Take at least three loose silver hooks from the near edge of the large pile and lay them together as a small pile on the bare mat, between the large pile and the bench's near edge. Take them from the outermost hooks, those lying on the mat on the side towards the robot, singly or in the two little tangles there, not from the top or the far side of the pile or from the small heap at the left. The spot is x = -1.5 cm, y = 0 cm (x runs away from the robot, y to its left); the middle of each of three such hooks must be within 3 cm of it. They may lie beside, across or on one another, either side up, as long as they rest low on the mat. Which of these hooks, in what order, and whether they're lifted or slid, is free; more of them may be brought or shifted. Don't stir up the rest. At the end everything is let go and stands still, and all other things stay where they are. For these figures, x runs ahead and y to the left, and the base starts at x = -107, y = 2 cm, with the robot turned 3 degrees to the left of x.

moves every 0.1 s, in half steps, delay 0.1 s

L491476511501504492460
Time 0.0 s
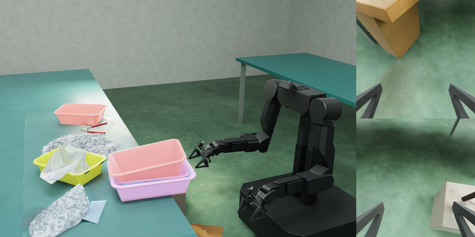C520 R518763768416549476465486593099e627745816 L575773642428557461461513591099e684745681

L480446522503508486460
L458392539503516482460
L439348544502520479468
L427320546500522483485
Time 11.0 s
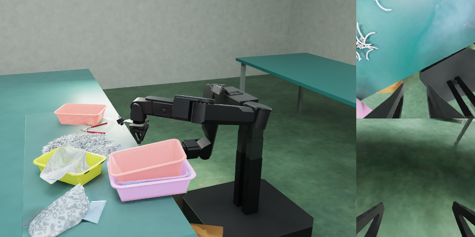C520 R423763744416549476466486593099e532745792 L451681659500600500522500598033e523623627

B520496500
B520496500
B520496500
B520496500
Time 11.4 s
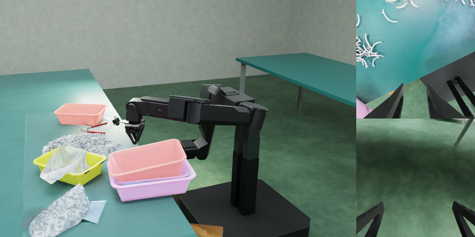C520 R419763743416549476466486593099e527745791 L446681658500600500522500598033e518623626

B520496500
B521496500
B521496500
B521496500
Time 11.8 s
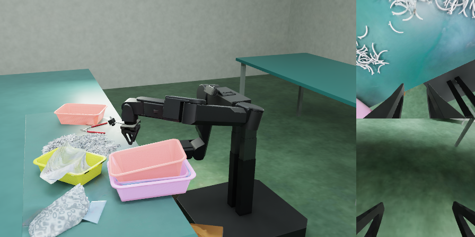C520 R414763741416549476466486593099e523745790 L441681656500600500522500598033e513623625

B520496500
B515497500
B510498500
B505498500
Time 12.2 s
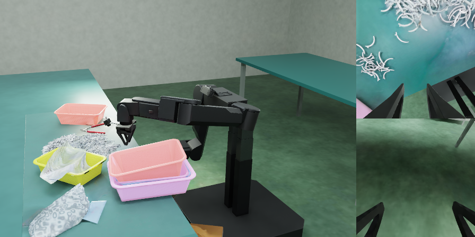C520 R409763740416549476466486593099e519745789 L437681655500600500522500598033e509623624

hold
hold
hold
L494504498500492500494
L486508497500482500494
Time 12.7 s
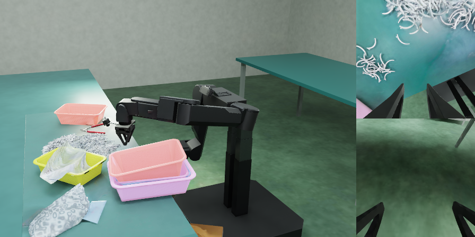C520 R409763740416549476466486593099e518745788 L436681655500600500520500598031e508623625

L474516496501470498500
L468526498501464498500e473488545
L467532497501460498500e469490550
L468528483493458497500
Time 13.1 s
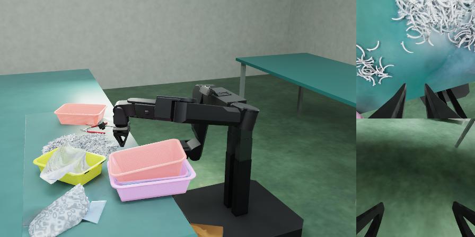C520 R409763740416549476466486593099e518745789 L431686654502600500495500600027e504623630

L465520490499458502500
L468532494500458500500
L476546497502458496500
L479560498504460495500
